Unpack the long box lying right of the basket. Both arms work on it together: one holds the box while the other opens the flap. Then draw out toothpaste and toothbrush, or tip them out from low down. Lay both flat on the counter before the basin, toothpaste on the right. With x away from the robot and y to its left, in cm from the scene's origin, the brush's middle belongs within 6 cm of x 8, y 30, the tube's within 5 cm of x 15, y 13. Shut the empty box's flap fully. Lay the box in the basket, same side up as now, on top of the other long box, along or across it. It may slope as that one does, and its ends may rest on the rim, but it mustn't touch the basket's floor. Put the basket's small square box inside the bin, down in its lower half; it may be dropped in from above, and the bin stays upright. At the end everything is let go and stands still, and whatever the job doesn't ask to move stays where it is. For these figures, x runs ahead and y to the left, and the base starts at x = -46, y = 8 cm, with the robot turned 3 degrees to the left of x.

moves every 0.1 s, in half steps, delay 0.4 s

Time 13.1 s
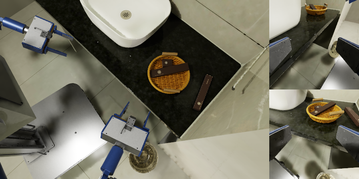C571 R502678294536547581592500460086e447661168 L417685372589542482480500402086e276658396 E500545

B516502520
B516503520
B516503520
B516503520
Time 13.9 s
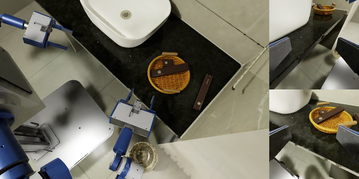C571 R507678311529547583594500467086e461661180 L416685381590542488487500401086e273658395 E500545

B516503520
B516503520
B512502514
B507501509
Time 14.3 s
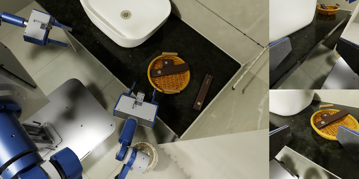C571 R508678318526547584596500470086e468661187 L415685386591542492491500400086e272658394 E500545

hold
hold
hold
hold
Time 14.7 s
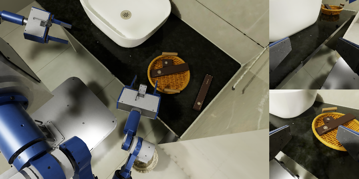C571 R510678326523547585597500474086e474661193 L414685390591542495495500400086e271658393 E500545

hold
R507500507492496500479
R514500514486494500479
R530500527473490501493
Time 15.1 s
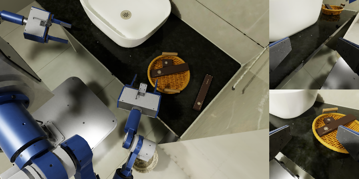C571 R510678327523547585597500474086e476661194 L414685391591542495495500400086e271658393 E500545

R542500540462486501500
R552498547456482501500
R558494553453482501500
R558492553452482503500
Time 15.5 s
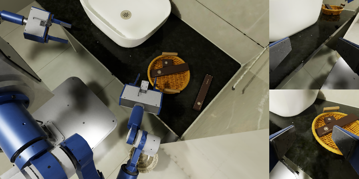C571 R512679329519555582598499478068e484661201 L414685391591542495495500400086e271658393 E500545

R555490553452482503500
R551496551452482503500
R551498551452482503500
R544492547460484503500
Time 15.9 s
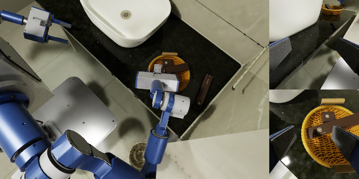C571 R523680338509580560600496491067e510653230 L414685391591542495495500400086e271658393 E500545

R538492541466488503500
R524494530477492503500
R513492518487496501500
R507496507494498500500
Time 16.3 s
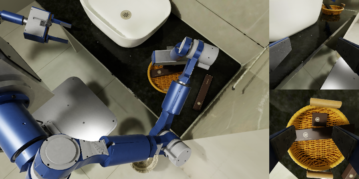C571 R535680349501596529600497506067e520637263 L414685391591542495495500400086e271658393 E500545

hold
hold
hold
R499510501500502500500
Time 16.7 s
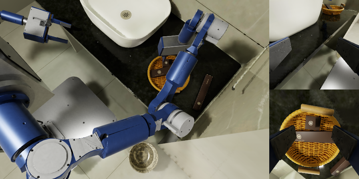C571 R540680354498599513599500512067e519625280 L413685391591542496495500400086e271658393 E500545

R496522504500506500500
R493544510500512500500
R491562514500516500500
R491564514500514500500
R493560513500510500500
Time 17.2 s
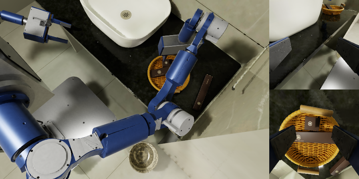C571 R540681354499599513599500511067e518626280 L413685391591542496495500400086e271658393 E500545

R496546507
R499534504
R500522503
R499514501
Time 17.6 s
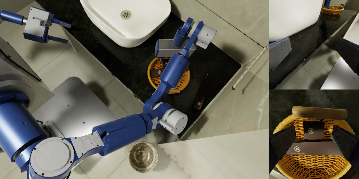C571 R538693357500599514600500501067e515631281 L413685391591542496495500400086e271658393 E500545

R500506500
hold
hold
hold
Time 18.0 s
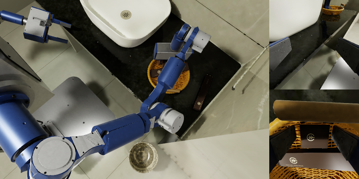C571 R538700358500599514600500499067e513634282 L413685391591542496495500400086e271658393 E500545

R500498500500500500460
R500500500500500500460
R500500500500500500460
R500498500500500500460
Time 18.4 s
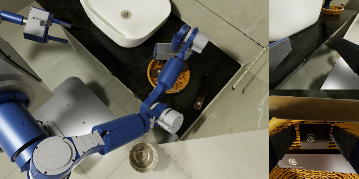C571 R538701358500599514600500499067e513634282 L413685391591542496495500400086e271658393 E500545

R500498500500500500460
R500500500500500500460
hold
hold
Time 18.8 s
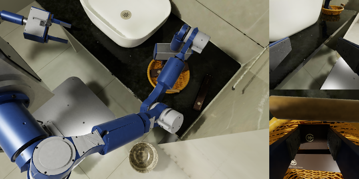C571 R538701358500599514600500499041e513634282 L413685391591542496495500400086e271658393 E500545

R500496500
R500496500
R500464500
R500430503
R500408494
R499400484
R472432457493510501490
R445468433487520504490
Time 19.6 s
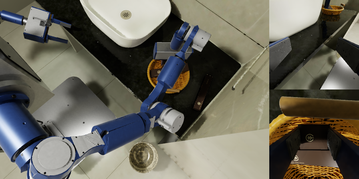C571 R538696358500599513600500500041e514633282 L413685391591542496495500400086e271658393 E500545

R423496416484524504490
R410512403482528504490
R407520400480528506490
R407520403482528507490
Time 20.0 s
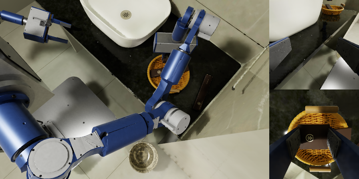C571 R534679352500599510600500494041e516629281 L413685391591542496495500400086e271658393 E500545

R404520400482528507490
R406520399480528506490
R417526402483526506490
R426534408484524507490
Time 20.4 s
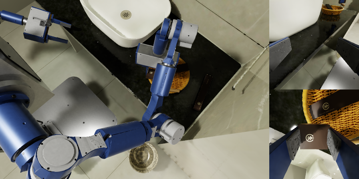C571 R514682332497600497596502472041e514640274 L413685391591542496495500400086e271658393 E500545

R448552411487520504490
R468566416493516501490
R491586416494510500490e497526383
R509600421499506499490e502510366
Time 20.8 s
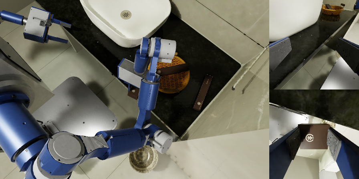C571 R495687310490598485587501451041e507653265 L413685391591542496495500400086e271658393 E500545

R526612424
R536620422503502497490
R540620424504500496490
R539620425504500496490
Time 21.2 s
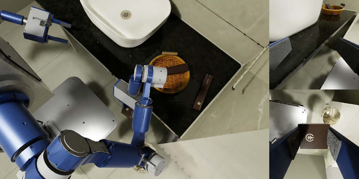C571 R490703293488597482582500442041e503661246 L413685391591542496495500400086e271658393 E500545

R537620424503502497490
R540620427503500497490
R536622425504500496490e461498446
R537620427504502496490e458504460
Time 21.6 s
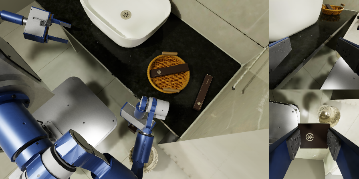C571 R497729277489598485582500442041e499661220 L413685391591542496495500400086e271658393 E500545

R536618428504502496490
R537618430504500496490
R533606437503500497490
R529592444504502499490
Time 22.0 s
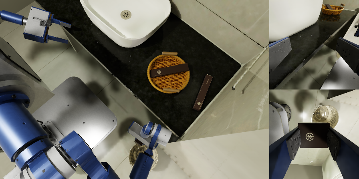C571 R506755262492599488582500443041e493659206 L413685391591542496495500400086e271658393 E500545

R520562463
R511536477
R504516493
hold
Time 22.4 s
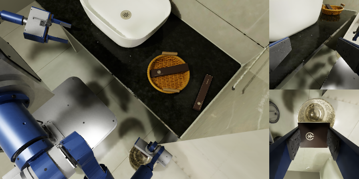C571 R514779246495599491582499443041e487661203 L414685391591542496495500400086e271658393 E500545

hold
hold
hold
R500498500501500499540
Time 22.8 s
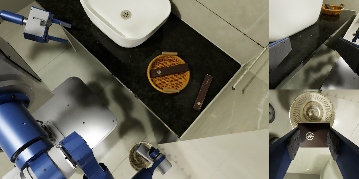C571 R516786242495599491582499442040e486663205 L414685391591542495495500400086e271658393 E500545

R500498500501500499540
R500500500500500500532
R500500500500500500505
hold
hold
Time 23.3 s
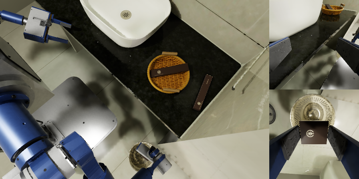C571 R516786243496600493582499442065e485663205 L414685391591542495495500400086e271658393 E500545

hold
hold
hold
hold
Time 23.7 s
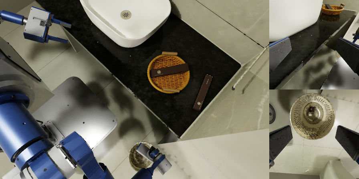C571 R516786242495600492582499442083e485663205 L414685391591542495495500400086e271658393 E500545

R491460517499502501500
R484420535497504503500
R480392548496502504500
R479376558494504503500
R476370561494504503500
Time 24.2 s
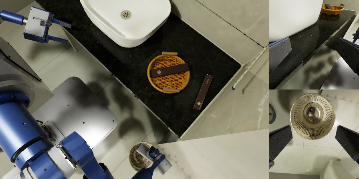C571 R516785243495600492581499442083e486662205 L414685391591542495495500400086e271658393 E500545

R477370559496504504500
R478370561496504504500
R477370562497504503500e527506544
R476372561496504504500e525512560
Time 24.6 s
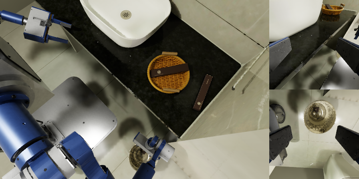C571 R511761254492599489579499438083e491658202 L414685391591542495495500400086e271658393 E500545

R474372559496504504500
R477370559496504504500
R478372564497504503500
R495380566503504497500
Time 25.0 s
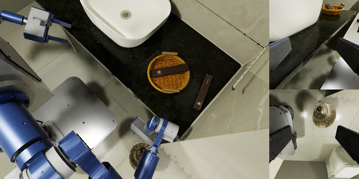C571 R506733267488598486576499435083e498657210 L414685391591542495495500400086e271658393 E500545

R508388565506504494500
R532400564513504487500
R551414562518502482500
R577428561524502473500
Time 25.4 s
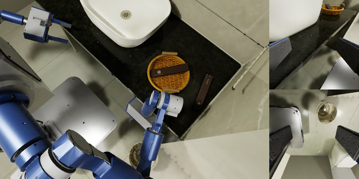C571 R501706280486598484573499432083e506658228 L414685391591542495495500400086e271658393 E500545

R597438561531500466500e541450488
R609448559534500463500e533460462
R617456559536500462500
R620468559538500462500
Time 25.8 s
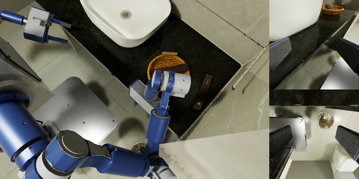C571 R509686294496600494572499430083e513653242 L414685391591542496495500400086e271658393 E500545

R620478559538500462500
R621492557537502461500
R621500557538502459500
R606506553533500465500
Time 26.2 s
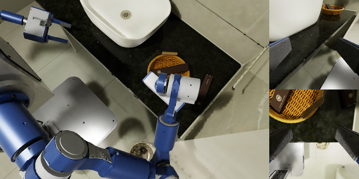C571 R533676308523595521572498430083e518646236 L413685391591542496495500400086e271658393 E500545

R592508544529500469500e451544478
R563506530521500479500e460536491
R535506519511500489500
R516504507504500496500
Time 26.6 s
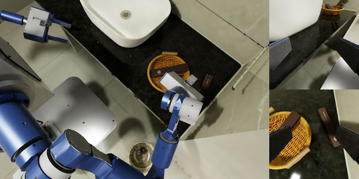C571 R559674321549574546571497429083e513651224 L413685391591542496495500400086e271658393 E500545

hold
hold
hold
hold
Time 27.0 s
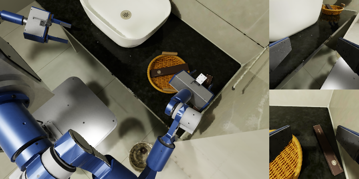C571 R571675326558560555570496429083e506657221 L414685391591542496495500400086e271658393 E500545

R503506500497500503500
R507514501493500507500
R514530503484502515500
R521542504479502521500
R524548504476500524500
R527548507474500525500
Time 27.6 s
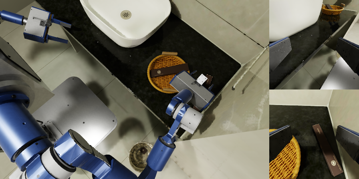C571 R572676326558562554570496429083e507656223 L414685391591542496495500400086e271658393 E500545

R525546509474502525500
R523548506476502527500
R516542507479500524500
R510540504479500521500
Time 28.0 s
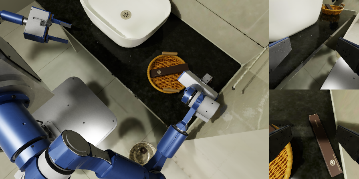C571 R577687326546579541570496429083e513652234 L414685391591542495495500400086e271658393 E500545

R506530503483500517500
R501522501486502514500
R500512503490502510500
R500506503494500506500
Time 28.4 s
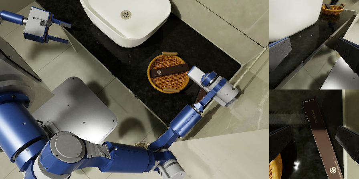C571 R581697327530592525571496429083e518645250 L414685391591542495495500400086e271658393 E500545

hold
hold
hold
hold
